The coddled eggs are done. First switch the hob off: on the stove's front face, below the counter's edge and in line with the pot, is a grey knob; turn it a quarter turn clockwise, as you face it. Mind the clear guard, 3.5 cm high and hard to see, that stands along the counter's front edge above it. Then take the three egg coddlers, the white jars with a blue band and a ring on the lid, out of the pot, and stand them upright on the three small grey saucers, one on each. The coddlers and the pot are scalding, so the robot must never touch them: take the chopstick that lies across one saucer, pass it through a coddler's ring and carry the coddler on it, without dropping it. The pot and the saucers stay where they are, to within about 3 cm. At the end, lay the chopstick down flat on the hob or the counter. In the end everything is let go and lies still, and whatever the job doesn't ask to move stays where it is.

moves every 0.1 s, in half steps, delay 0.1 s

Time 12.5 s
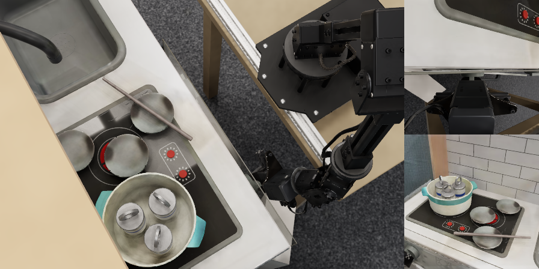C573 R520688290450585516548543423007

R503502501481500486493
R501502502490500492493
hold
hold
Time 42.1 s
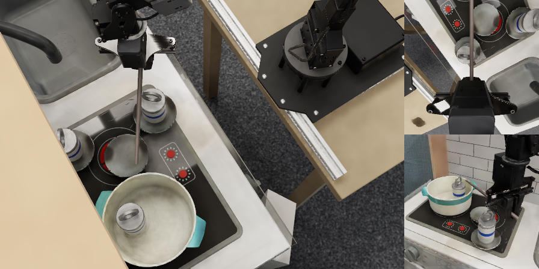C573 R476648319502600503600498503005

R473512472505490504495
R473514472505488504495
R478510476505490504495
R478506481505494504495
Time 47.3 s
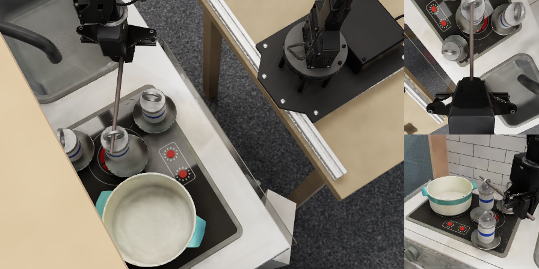C573 R470648324499600496600501497005

R511516498497504495495
R510510496495504496495
R508506497
R508506497
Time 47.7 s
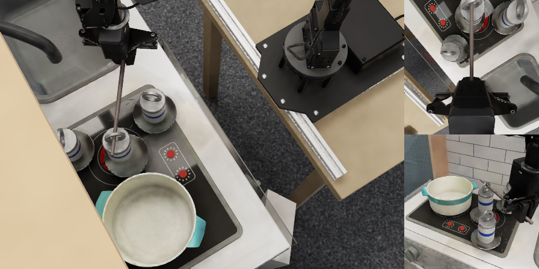C573 R470649324500600496600500496005

R508506497
R510506496
R506504498
hold
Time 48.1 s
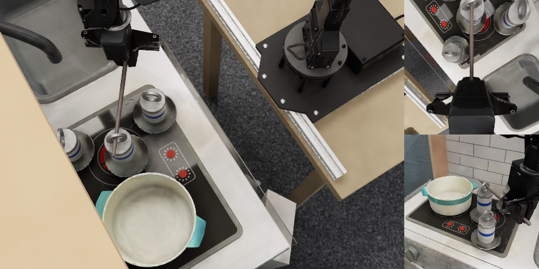C573 R471650324501600494600499495005

hold
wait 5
R500506500
R501512502
R503516501
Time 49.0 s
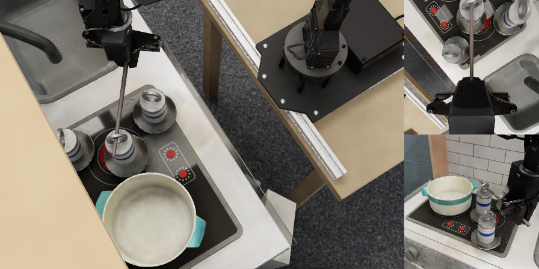C573 R471651324500600494600499494005

R504518500
R502512499
R502510499
R502512499
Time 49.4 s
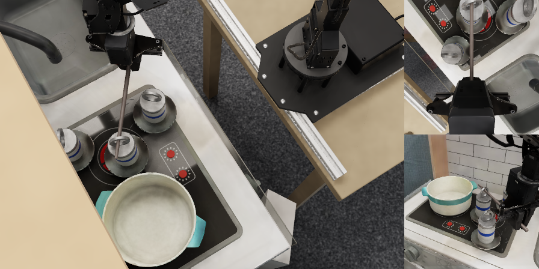C573 R472654324500600494600499494005

R503516501
R502516499502502499495
R503516501
R503510501
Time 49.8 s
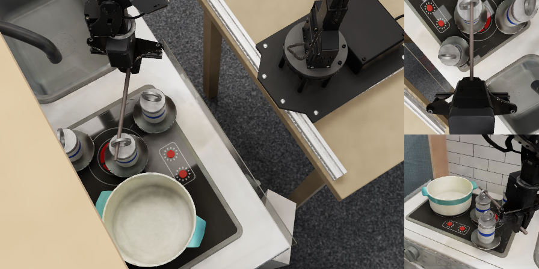C573 R471656324500600494600500493005

R503506501
R503504501
R503504501
R503504501
hold
R502500515500498500495
R502494529499496503495
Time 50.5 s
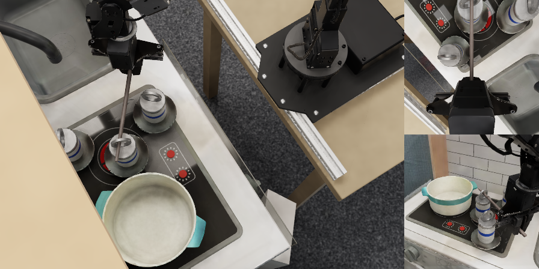C573 R472657324500600494600499493005

R507498552
R509500570
R506500553
R499498536503520498495
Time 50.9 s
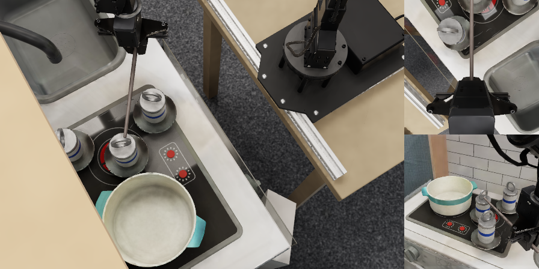C573 R473658335501600494600499493005

R496498527505530497495
R491496513505532497495
R489494502506532498495
R485494498506532498495
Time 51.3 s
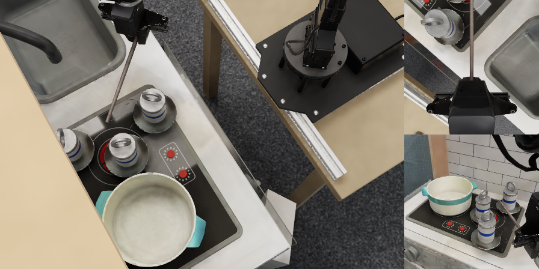C573 R473658337501600495595497468005

R485492498504532500495
R491502496506532501495
R496512493507532500495
R501518490506532498495
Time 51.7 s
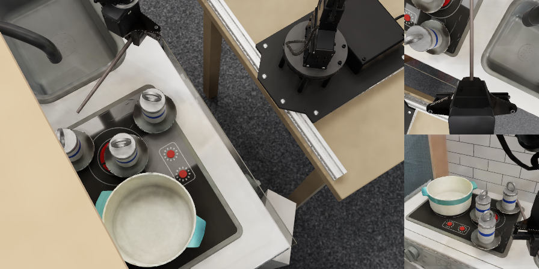C573 R472659337501600497582497443005

R504522488504532500495
R509526485506530498495
R514530484505530497495
R510534486504524495495
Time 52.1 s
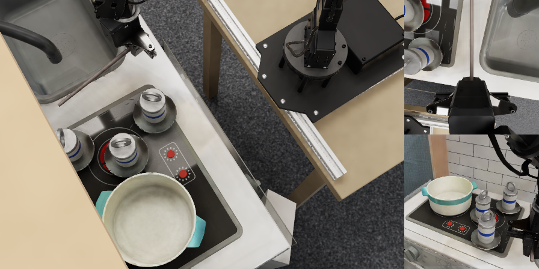C573 R473663334500600499564499423005

R508532490502516496495
R506528491503510498495
R505522492503508498495
R502512496
